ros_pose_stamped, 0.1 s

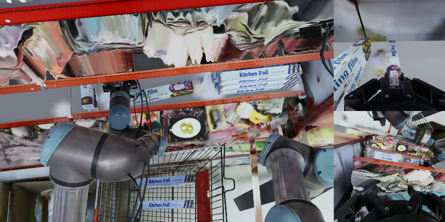R 321 -391 543, 53 -2 -85, 14 99 7, 87. L 691 64 13, 77 -27 -58, -33 -94 0, 37. Camera 58 162 1226, 32 -16 -94, -45 -89 0
right_pose: {position: {x: 0.3212, y: -0.3914, z: 0.5428}, orientation: {x: 0.075, y: 0.958, z: 0.014, w: 0.277}}
right_gripper: {position: 0.0874}
left_pose: {position: {x: 0.6915, y: 0.0639, z: 0.0126}, orientation: {x: 0.877, y: -0.148, z: 0.451, w: 0.076}}
left_gripper: {position: 0.0375}

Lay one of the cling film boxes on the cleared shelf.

right_pose: {position: {x: 0.3212, y: -0.3914, z: 0.5427}, orientation: {x: 0.075, y: 0.958, z: 0.014, w: 0.278}}
left_pose: {position: {x: 0.6916, y: 0.0638, z: 0.0154}, orientation: {x: 0.877, y: -0.148, z: 0.450, w: 0.077}}
left_gripper: {position: 0.0704}
